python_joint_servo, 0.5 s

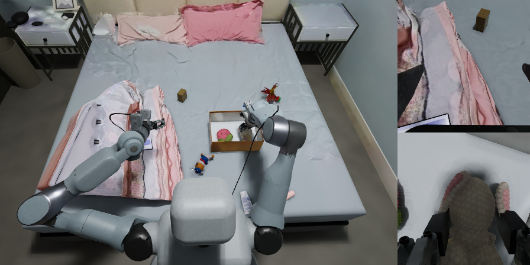R joints -112 -77 30 80 143 -32 -19, 608 -283 32, 23 5 -97, 33 -94 3, 47. L joints 112 20 -101 -124 -140 30 -56, 543 215 288, 81 -12 -57, -13 -99 2, 101. Camera -92 5 1153, 53 -1 -85, -4 -100 -2
right.servo_j([-1.958, -1.345, 0.526, 1.388, 2.503, -0.551, -0.336])
right.gripper.move(0.047)
left.servo_j([1.960, 0.352, -1.769, -2.167, -2.452, 0.523, -0.973])
left.gripper.move(0.101)

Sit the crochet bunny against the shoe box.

right.servo_j([-1.912, -1.347, 0.524, 1.390, 2.492, -0.591, -0.359])
right.gripper.move(0.002)
